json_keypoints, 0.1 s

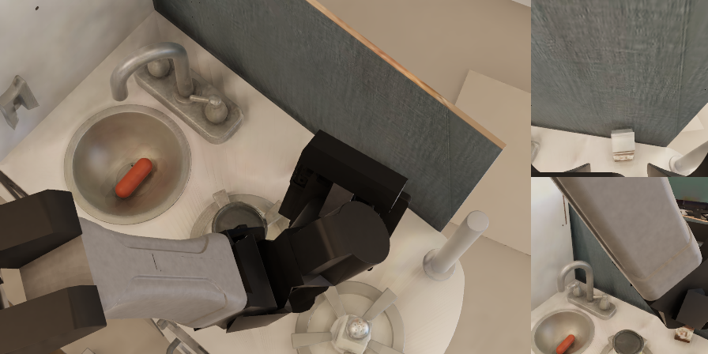R 369 -141 157, 85 12 -51, 14 -99 -1, 62. Camera 96 -246 1054, 25 20 -95, 63 -78 0
{"arm": {"points": [267.2, -155.7, 217.9, 363.8, -100.6, 157.0, 375.1, -181.6, 156.5]}}

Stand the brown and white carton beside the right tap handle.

{"arm": {"points": [312.3, -166.1, 205.7, 404.9, -102.0, 147.7, 424.0, -181.2, 147.9]}}
